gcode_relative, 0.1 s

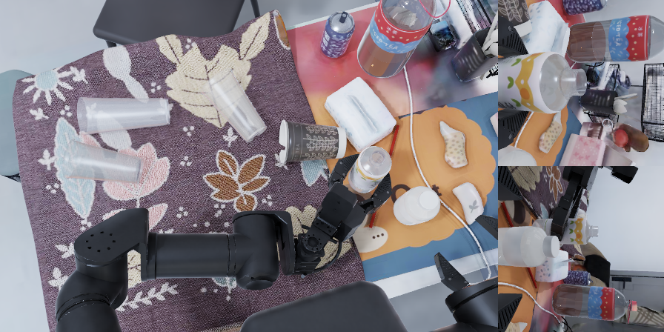R 144 -366 110, 91 37 -18, 37 -93 0, 108. L 306 -265 93, 54 -74 -41, -79 -61 6, 63. Camera 159 40 1030, 23 -7 -97, -30 -95 0

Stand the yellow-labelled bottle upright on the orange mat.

T1 G91 G1 X0.0 Y0.0 Z0.0 A0.0 B0.0 C0.0 S107.4
T2 G91 G1 X-0.6 Y-1.3 Z-4.6 A0.4 B-1.6 C-1.0 S56.7
